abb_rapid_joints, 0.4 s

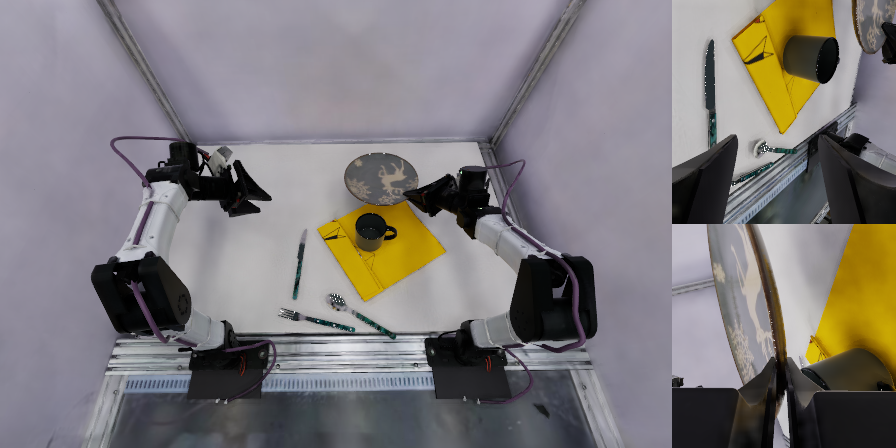R joints 2 85 49 2 -27 69, 397 -187 156, 73 47 -49, -37 -33 -87, 6. L joints 8 90 79 -52 48 -18, 339 217 214, 40 -70 -59, 5 -63 78, 59. Camera -110 14 855, 51 1 -86, -1 -100 -2
T_ROB_R: MoveAbsJ [1.5,84.8,49.3,1.9,-26.6,68.7], vmax, fine, tool0;
T_ROB_R: g_MoveTo 6.2;
T_ROB_L: MoveAbsJ [7.5,90.0,79.1,-52.2,48.1,-18.2], vmax, fine, tool0;
T_ROB_L: g_MoveTo 58.9;

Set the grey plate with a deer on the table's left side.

T_ROB_R: MoveAbsJ [7.0,91.9,59.8,1.8,-39.6,61.9], vmax, fine, tool0;
T_ROB_R: g_MoveTo 0.0;
T_ROB_L: MoveAbsJ [12.8,96.0,81.3,-49.8,61.2,-21.2], vmax, fine, tool0;
T_ROB_L: g_MoveTo 66.6;
